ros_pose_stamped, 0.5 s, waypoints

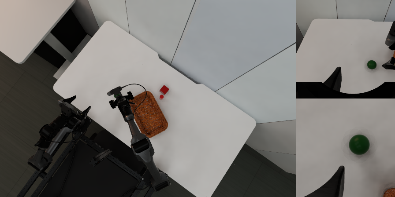R 280 172 106, 20 34 -92, 86 -50 0, 100. L 125 305 288, 87 -5 -48, -2 -100 7, 100. Camera 213 -84 1403, 12 8 -99, 55 -83 0
right_pose: {position: {x: 0.2803, y: 0.1717, z: 0.1057}, orientation: {x: -0.850, y: -0.488, z: -0.174, w: 0.099}}
right_gripper: {position: 0.0998}
left_pose: {position: {x: 0.1250, y: 0.3050, z: 0.2880}, orientation: {x: 0.861, y: 0.010, z: 0.507, w: 0.035}}
left_gripper: {position: 0.0998}

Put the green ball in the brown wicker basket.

right_pose: {position: {x: 0.2809, y: 0.1754, z: 0.1083}, orientation: {x: -0.847, y: -0.490, z: -0.180, w: 0.101}}
